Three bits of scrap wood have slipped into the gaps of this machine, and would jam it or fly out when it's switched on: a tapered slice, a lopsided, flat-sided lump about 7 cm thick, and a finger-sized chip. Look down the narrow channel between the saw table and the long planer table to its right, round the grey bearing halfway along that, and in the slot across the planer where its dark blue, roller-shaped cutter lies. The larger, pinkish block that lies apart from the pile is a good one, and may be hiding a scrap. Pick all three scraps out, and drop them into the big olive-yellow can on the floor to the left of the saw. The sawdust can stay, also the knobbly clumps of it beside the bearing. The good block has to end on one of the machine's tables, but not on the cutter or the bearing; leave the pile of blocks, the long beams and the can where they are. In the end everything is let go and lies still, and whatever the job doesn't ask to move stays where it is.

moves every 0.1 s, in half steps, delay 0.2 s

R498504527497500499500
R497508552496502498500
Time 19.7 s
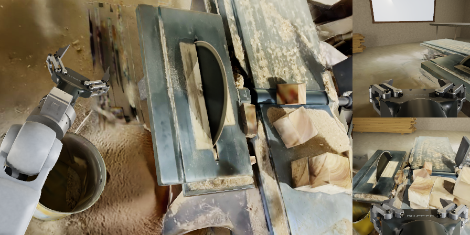C558 R715654267473557578595501532102e671626149 L534689362534527590594500465102e480684208

R490510570496500498500
R489510573494500499500e537466529
R490510575e539460532
R490516570493500497500
R491518569492502498500
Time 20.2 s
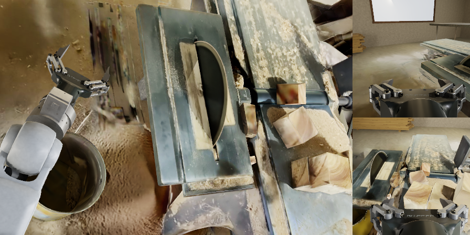C558 R714656281476560576595501530102e677623154 L534689362534527590594500465102e480684208

R491512572494500499500
R492510574494500499500
R495512571
R493512572494500499500
R494514570493502497500e532460555
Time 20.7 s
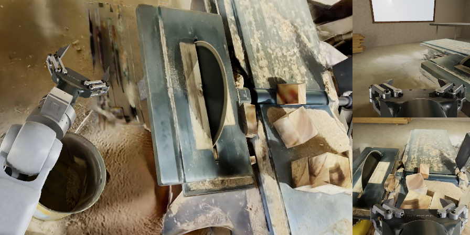C558 R713659299478564573596501528102e686616165 L534689362534527590594500465102e480684208

R493514572493502497500e530458559
R493520568493502497500
R496522569493502497500
R495524567492502498500
R495526567492502498500
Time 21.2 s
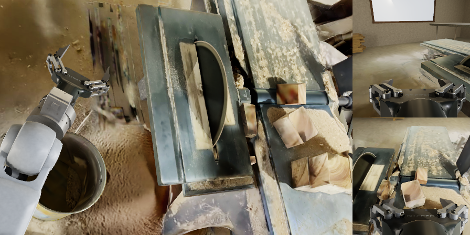C558 R711662317480568571597501526102e693608180 L534689362534527590594500465102e480684208

R495526567492502498500
R496530566489502497500
R496532566486502497500
R498534565485502495495
R498534565485502495495
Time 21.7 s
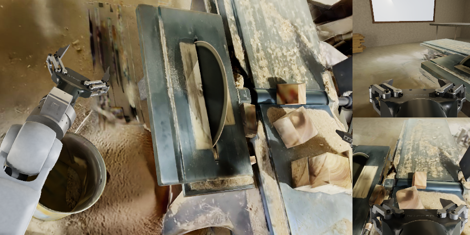C558 R710668334483573566597501524102e697600199 L534689362534527590594500465102e480684208

R497536563483504496494
R499540562483504496500
R499542562483502496495
R501542558483504496500e472478607
R502526537491502496500e478476570
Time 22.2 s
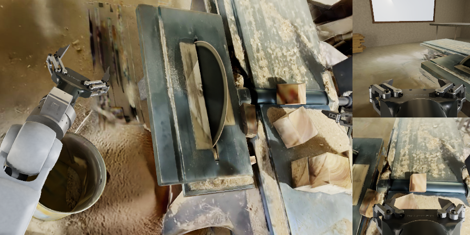C558 R708677350486582556598501522095e696595223 L534689362534527590594500465102e480684208

R509520530492502495495
R508522532491504496500
R498526534489502497500
R498518523493500500500
R503514517494502499500e477486543
